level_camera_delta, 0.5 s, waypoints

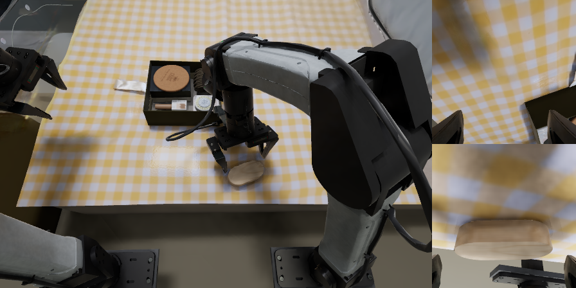R 66 494 181, 14 89 -44, 93 3 36, 97. L -330 375 264, 16 98 8, 25 -12 96, 66. Camera 551, 0 91 41, 100 0 0

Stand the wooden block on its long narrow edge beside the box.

R507536479494498500501 L500500500500500500501
